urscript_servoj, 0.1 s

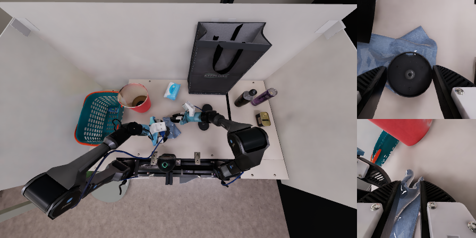R joints 15 113 -49 95 58 -98, 306 13 53, 9 90 -42, 64 -38 -67, 29. L joints -27 82 -39 -40 38 82, 214 67 52, 10 -51 -86, -99 -17 -1, 72. Camera 110 -25 690, 28 0 -96, 1 -100 0
servoj([0.2582, 1.9685, -0.8519, 1.6608, 1.0042, -1.7118]) # right
rq_move(176) # right
servoj([-0.4797, 1.4288, -0.6818, -0.6981, 0.6676, 1.4279]) # left
rq_move(61) # left

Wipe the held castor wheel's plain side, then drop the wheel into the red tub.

servoj([0.2643, 1.9790, -0.8470, 1.6455, 0.9977, -1.7152]) # right
rq_move(180) # right
servoj([-0.5002, 1.4196, -0.6581, -0.7013, 0.6691, 1.4101]) # left
rq_move(106) # left
